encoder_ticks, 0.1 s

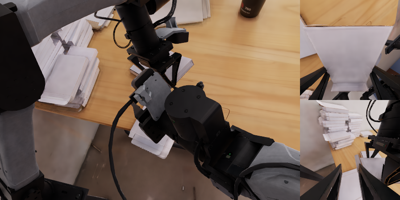R joints 61 95 46 27 4 -4, 238 98 150, 50 78 -38, 86 -51 9, 40. L joints -26 123 108 -80 25 10, 327 75 114, -26 -34 -90, -50 -75 43, 87. Camera 40 -10 558, 43 19 -88, 23 -97 -10
2741,3124,2569,2351,2091,2001,40,1754,3450,3282,1132,2328,2158,87

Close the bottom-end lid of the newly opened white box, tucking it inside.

2740,3141,2560,2355,2098,2000,40,1753,3448,3277,1136,2329,2156,83
